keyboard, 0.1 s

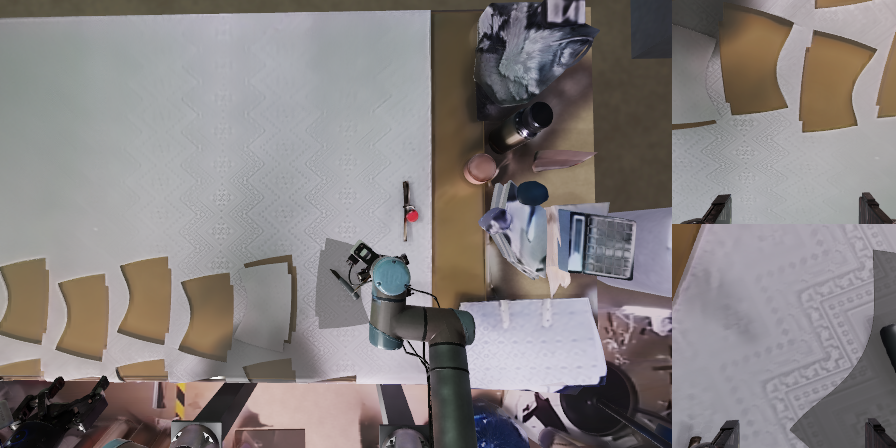R 95 1060 -87, 0 100 0, -94 0 -35, 88. L -538 726 -292, 0 88 48, -100 1 -2, 88. Camera 1150, -3 100 3, 100 3 0

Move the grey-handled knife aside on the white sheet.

R> a12 f4 s13 q4
